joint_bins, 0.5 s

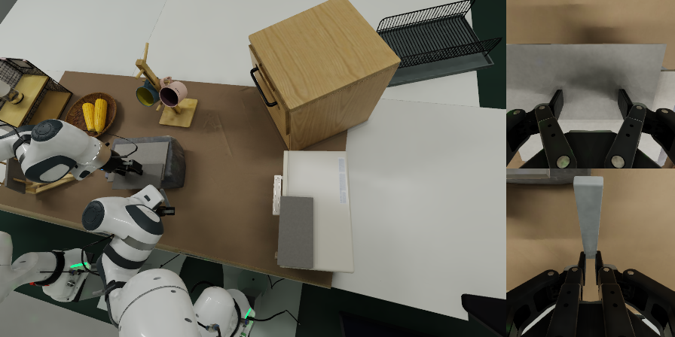R joints 75 -32 -34 -155 -32 133 56, 312 -121 98, 20 3 -98, 18 -98 0, 14. L joints -66 -1 24 -121 0 119 131, 422 50 137, 0 -1 -100, -18 98 -1, 71. Camera 255 -583 921, 30 20 -93, 20 -97 -15

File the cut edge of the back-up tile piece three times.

138 145 130 138 137 134 133 0 128 128 128 128 128 128 128 205
